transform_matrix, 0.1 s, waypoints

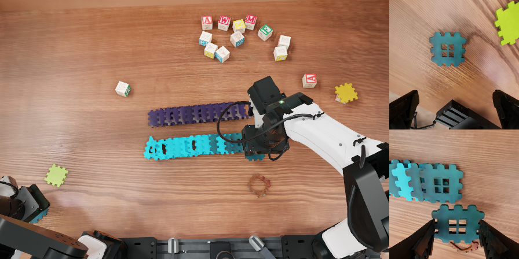R 251 -104 50, -5 18 -98, 7 -98 -18, 52. L 93 447 75, -1 -1 -100, 65 -76 0, 79. Camera 34 33 887, 31 2 -95, -2 -100 -3
right matrix: 0.996 0.066 -0.054 0.251 0.075 -0.981 0.181 -0.104 -0.041 -0.184 -0.982 0.050; gripper: 0.052
left matrix: 0.758 0.652 -0.009 0.093 0.652 -0.758 -0.010 0.447 -0.013 0.001 -1.000 0.075; gripper: 0.079

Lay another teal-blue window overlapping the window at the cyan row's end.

right matrix: 0.997 0.074 -0.024 0.265 0.077 -0.975 0.210 -0.098 -0.008 -0.212 -0.977 0.060; gripper: 0.048
left matrix: 0.758 0.652 -0.010 0.092 0.652 -0.758 -0.007 0.447 -0.012 -0.001 -1.000 0.075; gripper: 0.080
